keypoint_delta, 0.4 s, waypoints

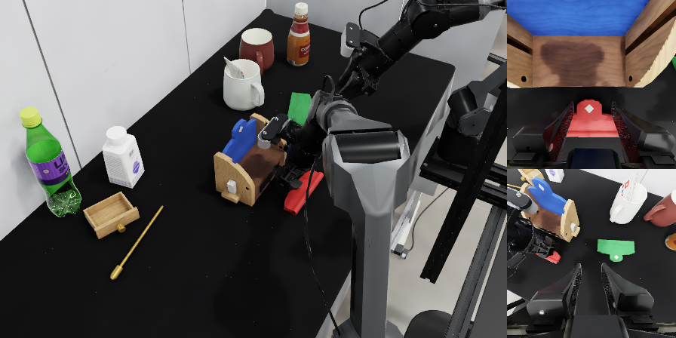R 186 644 852, -59 81 6, 11 0 99, 32. L 76 763 716, -25 95 18, 52 -3 85, 62. Camera 787, 0 72 70, 100 0 0

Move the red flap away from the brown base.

R500500500499499495501499504 L498509499496505484503499500
